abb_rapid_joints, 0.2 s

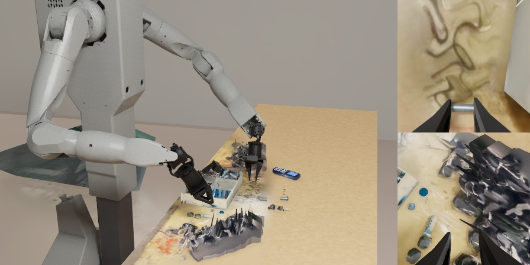R joints -2 -35 16 94 -8 -46 32, 561 -265 109, 45 34 -82, 60 -80 0, 29. L joints 49 35 -84 -64 17 23 43, 607 146 15, 5 -33 -94, -99 -15 0, 23. Torso joints -87. Base. Camera 1058 -1595 874, -35 87 -34, 93 37 0
T_ROB_R: MoveAbsJ [-1.6,-35.4,16.4,93.5,-8.2,-45.6,32.0], vmax, fine, tool0;
T_ROB_R: g_MoveTo 29.1;
T_ROB_L: MoveAbsJ [49.2,34.8,-84.1,-63.6,16.8,22.6,43.5], vmax, fine, tool0;
T_ROB_L: g_MoveTo 23.0;
Set_torso [-87.5];
Set_base [0.0,0.0,0.0];

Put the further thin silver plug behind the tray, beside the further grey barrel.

T_ROB_L: MoveAbsJ [49.3,35.2,-84.0,-64.0,16.8,22.6,43.6], vmax, fine, tool0;
T_ROB_L: g_MoveTo 16.8;
Set_base [-0.1,0.0,0.0];
